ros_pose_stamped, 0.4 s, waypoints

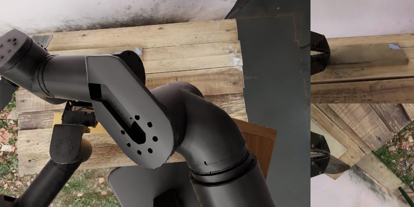R 648 55 134, 42 34 -84, 80 30 52, 3. L 597 -125 27, 71 -45 -54, -45 28 -84, 0. Camera 305 -210 758, 7 -4 -100, -50 -87 0
right_pose: {position: {x: 0.6483, y: 0.0546, z: 0.1340}, orientation: {x: 0.529, y: 0.801, z: 0.268, w: 0.086}}
right_gripper: {position: 0.0030}
left_pose: {position: {x: 0.5970, y: -0.1248, z: 0.0268}, orientation: {x: -0.424, y: 0.767, z: -0.422, w: 0.232}}
left_gripper: {position: 0.0000}

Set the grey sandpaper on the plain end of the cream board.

right_pose: {position: {x: 0.6256, y: 0.0515, z: 0.0738}, orientation: {x: 0.527, y: 0.803, z: 0.265, w: 0.081}}
right_gripper: {position: 0.0000}
left_pose: {position: {x: 0.5936, y: -0.1233, z: 0.0198}, orientation: {x: -0.426, y: 0.769, z: -0.417, w: 0.229}}
